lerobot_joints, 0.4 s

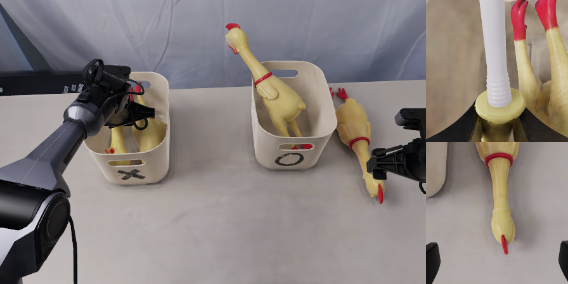R joints -12 87 -55 8 38 -15, 347 -352 158, 49 -3 -87, -5 -100 0, 99. L joints -16 129 -106 20 51 -24, 537 217 117, 48 15 -86, 4 -99 -15, 25. Camera -14 28 727, 61 -3 -79, -5 -100 0
{"right_j1.pos": -12.1, "right_j2.pos": 86.9, "right_j3.pos": -54.6, "right_j4.pos": 7.5, "right_j5.pos": 37.9, "right_j6.pos": -14.9, "right_grip.pos": 100, "left_j1.pos": -15.9, "left_j2.pos": 128.9, "left_j3.pos": -105.6, "left_j4.pos": 19.6, "left_j5.pos": 50.8, "left_j6.pos": -23.9, "left_grip.pos": 25}

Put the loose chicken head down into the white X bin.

{"right_j1.pos": -12.1, "right_j2.pos": 86.9, "right_j3.pos": -54.6, "right_j4.pos": 7.5, "right_j5.pos": 37.9, "right_j6.pos": -14.9, "right_grip.pos": 100, "left_j1.pos": -16.8, "left_j2.pos": 129.8, "left_j3.pos": -103.7, "left_j4.pos": 21.6, "left_j5.pos": 47.9, "left_j6.pos": -24.4, "left_grip.pos": 0}
